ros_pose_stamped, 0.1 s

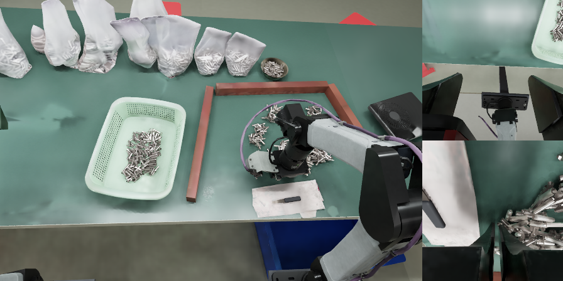R 292 -310 13, -5 0 -100, 99 12 -5, 5. L 271 356 317, 46 2 -89, 1 -100 -1, 87. Camera 2 3 736, 48 -10 -87, -5 -99 9
right_pose: {position: {x: 0.2918, y: -0.3097, z: 0.0130}, orientation: {x: -0.664, y: -0.747, z: 0.019, w: 0.018}}
right_gripper: {position: 0.0049}
left_pose: {position: {x: 0.2709, y: 0.3561, z: 0.3169}, orientation: {x: -0.971, y: -0.004, z: -0.239, w: 0.008}}
left_gripper: {position: 0.0870}

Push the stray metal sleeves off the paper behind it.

right_pose: {position: {x: 0.3075, y: -0.3096, z: 0.0177}, orientation: {x: -0.661, y: -0.750, z: 0.004, w: 0.002}}
right_gripper: {position: 0.0060}
left_pose: {position: {x: 0.2709, y: 0.3561, z: 0.3170}, orientation: {x: -0.971, y: -0.004, z: -0.239, w: 0.008}}
